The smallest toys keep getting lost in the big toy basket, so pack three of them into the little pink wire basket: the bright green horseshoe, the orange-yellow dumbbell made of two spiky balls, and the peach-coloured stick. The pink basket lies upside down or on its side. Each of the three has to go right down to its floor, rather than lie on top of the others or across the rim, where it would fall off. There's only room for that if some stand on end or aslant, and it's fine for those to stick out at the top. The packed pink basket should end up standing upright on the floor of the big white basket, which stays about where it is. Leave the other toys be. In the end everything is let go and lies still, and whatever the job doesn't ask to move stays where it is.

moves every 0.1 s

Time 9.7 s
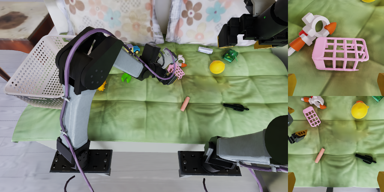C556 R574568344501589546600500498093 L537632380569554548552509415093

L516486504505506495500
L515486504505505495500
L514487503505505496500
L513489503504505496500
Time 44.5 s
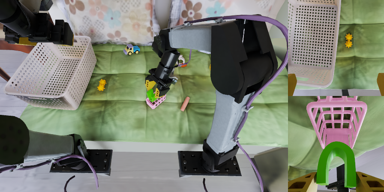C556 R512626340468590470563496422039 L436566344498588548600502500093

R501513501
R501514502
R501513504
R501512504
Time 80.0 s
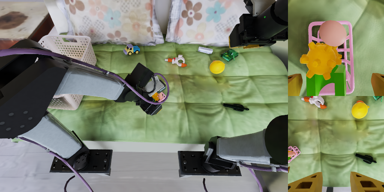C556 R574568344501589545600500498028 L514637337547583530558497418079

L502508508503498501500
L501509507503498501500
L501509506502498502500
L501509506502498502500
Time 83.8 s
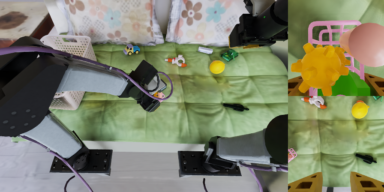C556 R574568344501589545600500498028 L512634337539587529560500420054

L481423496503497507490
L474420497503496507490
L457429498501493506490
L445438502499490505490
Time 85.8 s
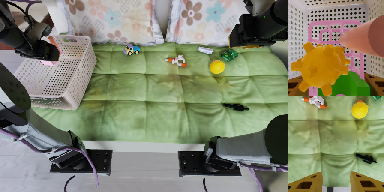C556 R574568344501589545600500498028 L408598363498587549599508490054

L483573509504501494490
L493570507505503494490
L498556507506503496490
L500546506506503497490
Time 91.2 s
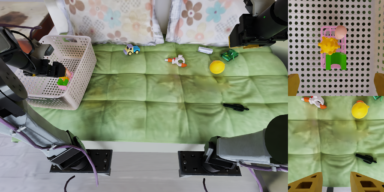C556 R574568344501589545600500498028 L406613358509589544599494490085

L498479505506501504500
L498485504504501503500
L500494502
hold
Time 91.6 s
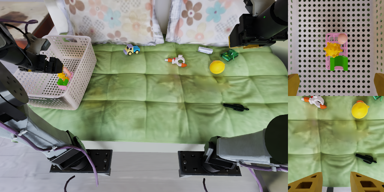C556 R574568344501589545600500498028 L405608359507587548599498490085

L501503500
L501503500
L501503500
L500503500
L500502500
L500502500
L500502500
L500502500
L500502500
L500502500
L500502500
L500502500
L500502500
L500502500
L500502500
L500502500
L500502500
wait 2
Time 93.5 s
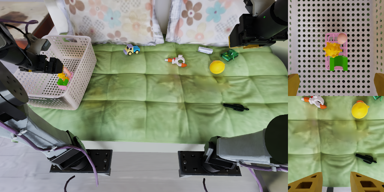C556 R574568344501589545600500498028 L406608359507588548599498489085

done
